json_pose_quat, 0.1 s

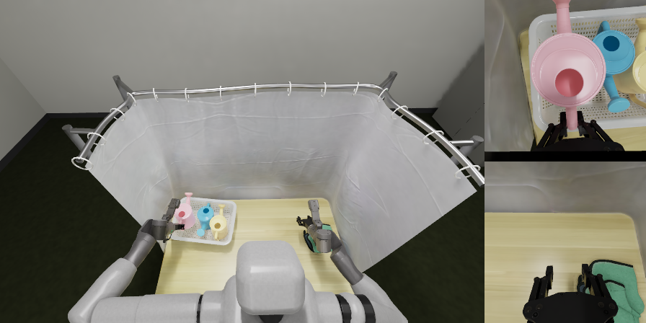R 449 -234 191, 74 6 -67, 8 -100 0, 45. L 412 415 187, 49 -5 -87, -11 -99 0, 15. Camera -95 60 1265, 66 2 -75, 1 -100 -2
{"right": {"position": [0.449, -0.234, 0.191], "rotation": [0.018, -0.913, -0.037, -0.405], "gripper": 0.045}, "left": {"position": [0.412, 0.415, 0.187], "rotation": [0.013, 0.965, -0.055, 0.254], "gripper": 0.015}}

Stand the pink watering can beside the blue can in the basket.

{"right": {"rotation": [0.018, -0.913, -0.036, -0.405]}, "left": {"position": [0.410, 0.412, 0.155], "rotation": [0.014, 0.967, -0.056, 0.250], "gripper": 0.000}}
